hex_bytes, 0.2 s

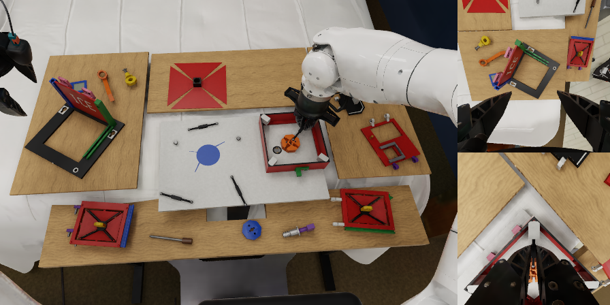R 201 667 408, 2 100 3, 75 0 -66, 7. L -428 486 373, 0 100 0, 6 0 -100, 83. Camera 735, 0 90 44, 100 0 0

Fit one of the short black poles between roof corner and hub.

7FB7FF8008028077FFFFF800800800800800800000
